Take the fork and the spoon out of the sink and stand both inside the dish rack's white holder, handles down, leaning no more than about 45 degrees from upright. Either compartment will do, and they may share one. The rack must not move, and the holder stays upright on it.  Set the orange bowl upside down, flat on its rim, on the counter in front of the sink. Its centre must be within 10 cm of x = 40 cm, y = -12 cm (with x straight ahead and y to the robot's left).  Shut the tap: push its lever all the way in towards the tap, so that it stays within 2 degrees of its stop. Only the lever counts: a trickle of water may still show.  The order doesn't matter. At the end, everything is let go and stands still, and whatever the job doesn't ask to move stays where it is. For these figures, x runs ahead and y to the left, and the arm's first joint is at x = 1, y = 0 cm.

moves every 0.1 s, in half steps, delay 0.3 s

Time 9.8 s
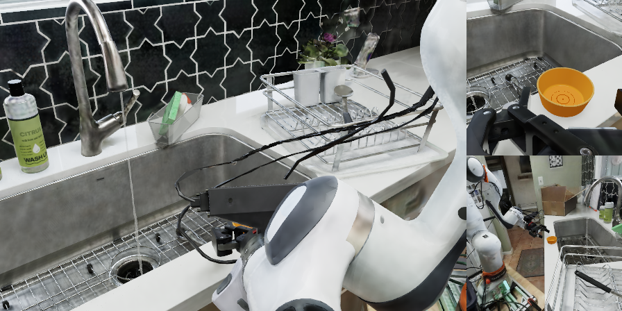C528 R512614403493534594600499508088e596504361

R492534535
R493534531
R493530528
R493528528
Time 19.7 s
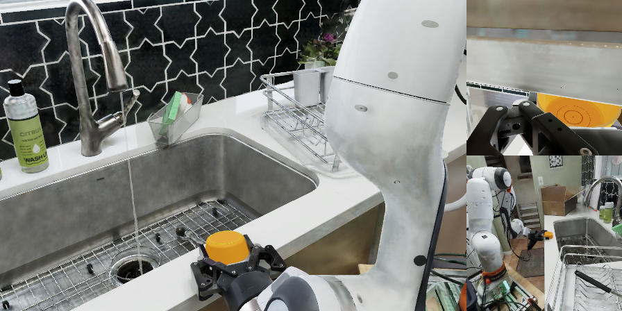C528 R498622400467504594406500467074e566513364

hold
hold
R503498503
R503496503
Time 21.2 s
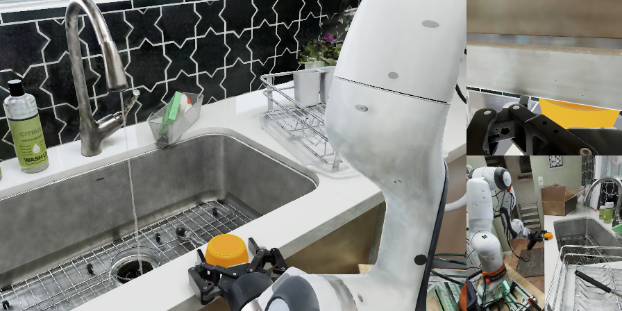C528 R498623400467506594406500467088e567512364

R507432488474490481500
R510438500469488478500
R513440516466488475500
R516442528465488474500
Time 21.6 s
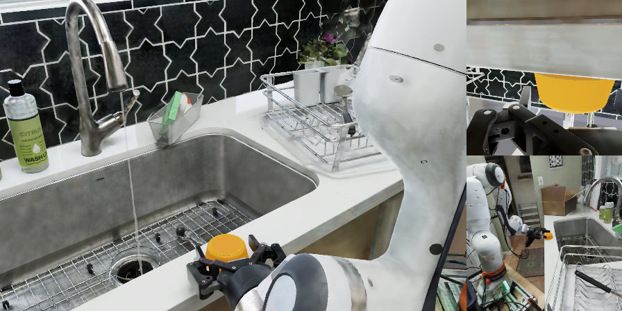C528 R498619397467515593406500467088e577508362

R517442537463488473500
R517444542462488474500
R516446547462488474500
R517450549462488474500
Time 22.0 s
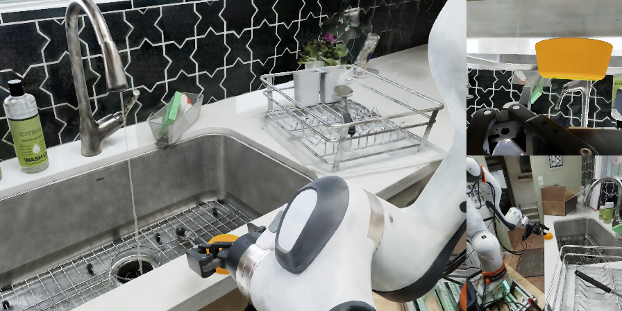C528 R498615397465539585408504461088e601504360

R517454549463488473500
R517460552461488471500
R517464549461488471500
R514464547460488470500
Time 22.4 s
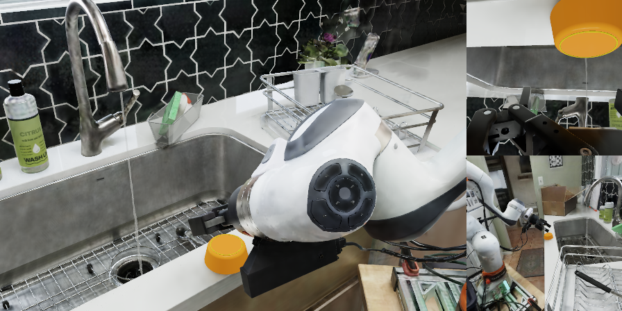C528 R499608402467561572411505455088e619505361

R509466543458486469500
R506468541458486469500
R507472542458486466500
R510474542461486463500
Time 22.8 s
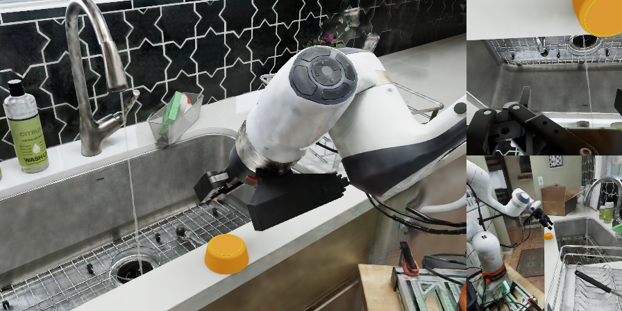C528 R501603409472579554414504449088e627506365

R508476538459486462500
R505478535459486459500
R499480533457486458500
R493478531457484458500
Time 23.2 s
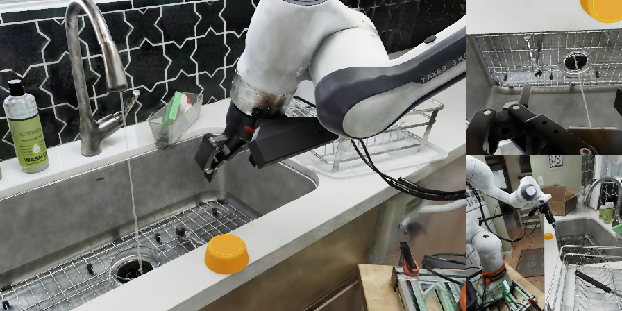C528 R502597415477592532418500443088e629506372

R484468533460486460500
R475456534463486463500
R478466524477488468500
R483482512487492474500
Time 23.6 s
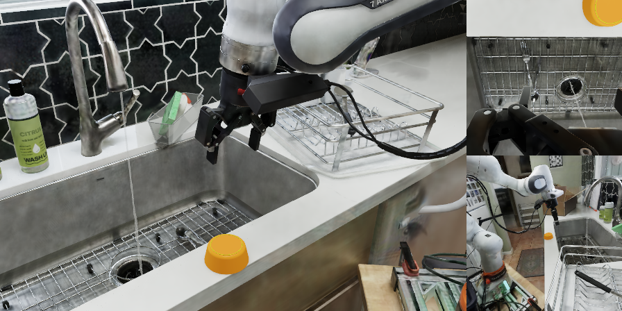C528 R502593420488599509421497438088e622505378

R493498499495494481500
R501504493495494483500
R508504491497494485500
R511502493496496486500
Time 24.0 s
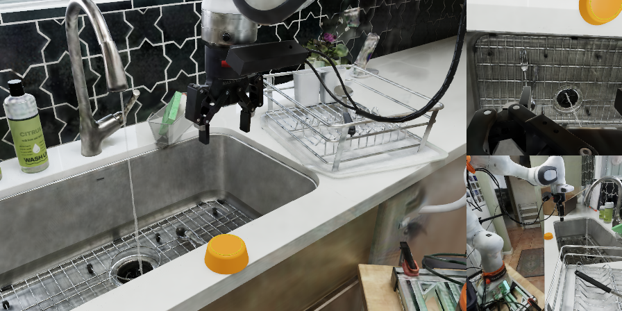C528 R499588425496600498423496436088e611504380

R509502495497498487500
R508504496498498490500
R505504497498498493500
R504502498
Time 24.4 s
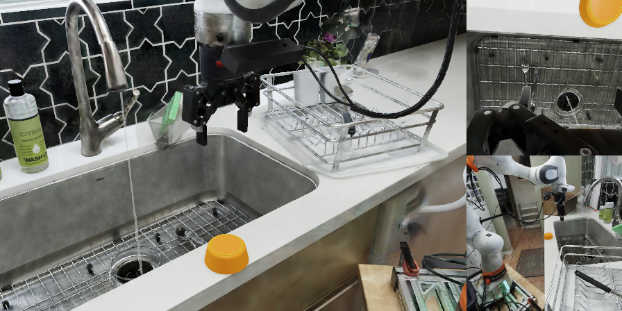C528 R498588424500600497424498435088e608504380

hold
hold
hold
hold
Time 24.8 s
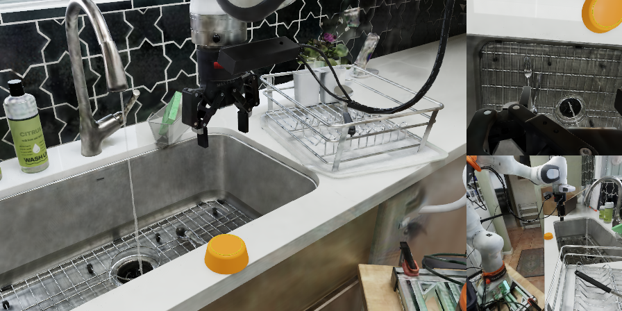C528 R499588424504600496425500434088e606503379

R500528510
R498556522500500503500
R496570527
R491588534503500505489
R490596535505498507489
R488602537505498507491
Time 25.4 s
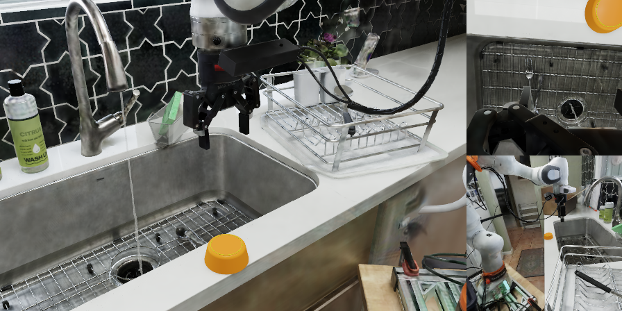C528 R500591425504600495425500434088e605503380

R490582531505498507500
R491580534505500507483
R491582537505500507483
R492592542505498507485
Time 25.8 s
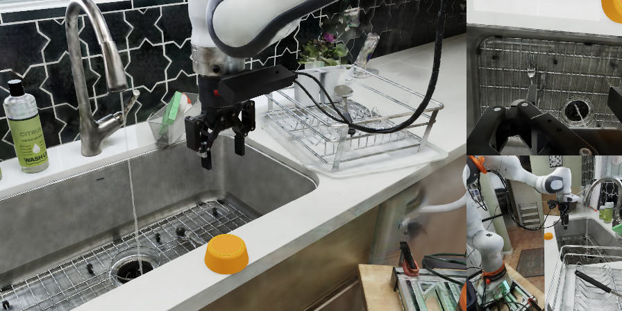C528 R499603430504600496426501433077e599504380

R495578537505498507495
R495582537505498507482
R494584539507498508482
R493592543507498508485
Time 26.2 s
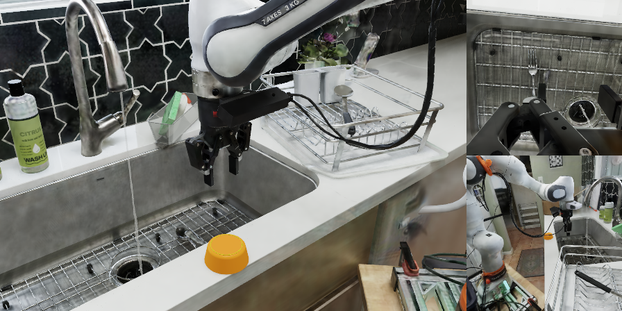C528 R497614434503600498426501433059e593504380

R497576539505498507494
R499580540505498507483
R496584543505498507483
R495592547507498508485
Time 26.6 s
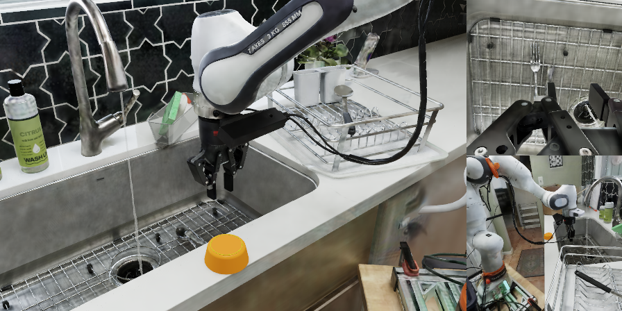C528 R496625439501600499427500432041e585506380

R499578540506498505495
R499582540506498505500
R494584539506498505500
R490590544508498506500
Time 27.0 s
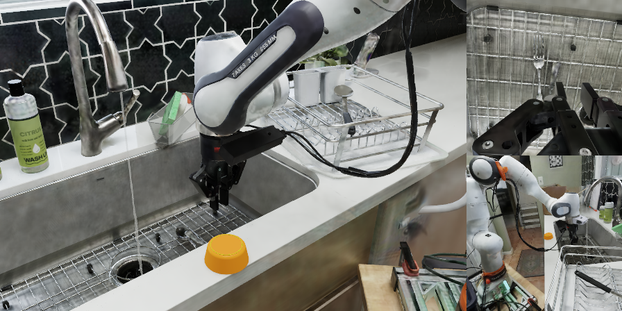C528 R496635444499600500427499432024e576509380

R491574539506498505500
R490578541506498505500
R489582542508498506500
R488588544508498506500
